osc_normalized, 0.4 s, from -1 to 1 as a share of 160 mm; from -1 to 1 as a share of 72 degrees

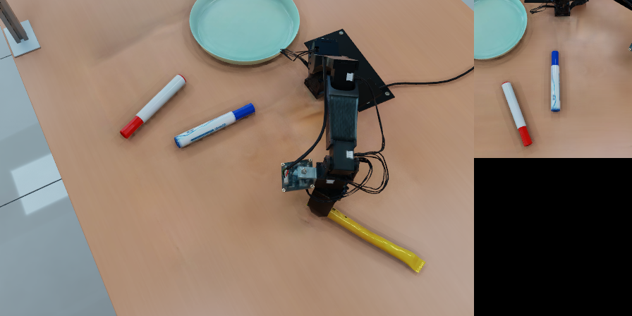R 101 160 14, 8 4 -100, -91 -40 -9, 14. Camera 306 280 539, -23 -39 -89, -87 50 0

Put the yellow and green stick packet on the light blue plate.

[-0.001, 0.001, 0.087, -0.037, 0.025, 0.000, 1.00]
